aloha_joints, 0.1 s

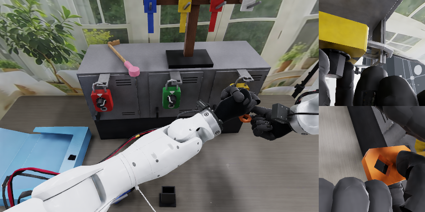R joints -136 24 108 -102 138 23 -11, 503 -283 267, 68 73 -4, 3 2 100, 5, tips -25 -146 194, -15 -148 187, -16 -120 109, -5 -119 103, 9 -115 89. L joints 45 -99 -25 -51 128 27 22, 538 -276 305, 86 -34 -39, 5 -70 71, 20, tips -29 159 176, -16 174 173, -9 140 101, 4 137 77, 16 137 66. Camera 78 -9 697, 73 0 -69, 0 -100 0
[0.789, -1.720, -0.440, -0.898, 2.239, 0.468, 0.379, 0.22, -0.029, 0.159, 0.176, -0.016, 0.174, 0.173, -0.009, 0.140, 0.101, 0.004, 0.137, 0.077, 0.016, 0.137, 0.066, -2.367, 0.412, 1.890, -1.778, 2.411, 0.395, -0.188, 0.05, -0.025, -0.146, 0.194, -0.015, -0.148, 0.187, -0.016, -0.120, 0.109, -0.005, -0.119, 0.103, 0.009, -0.115, 0.089]

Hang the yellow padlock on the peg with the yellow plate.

[0.789, -1.720, -0.440, -0.898, 2.240, 0.469, 0.379, 0.00, -0.029, 0.159, 0.176, -0.016, 0.174, 0.173, -0.009, 0.140, 0.101, 0.004, 0.137, 0.077, 0.016, 0.137, 0.066, -2.416, 0.424, 1.912, -1.729, 2.432, 0.404, -0.109, 0.00, -0.025, -0.147, 0.193, -0.015, -0.148, 0.187, -0.016, -0.120, 0.109, -0.005, -0.119, 0.103, 0.009, -0.115, 0.089]
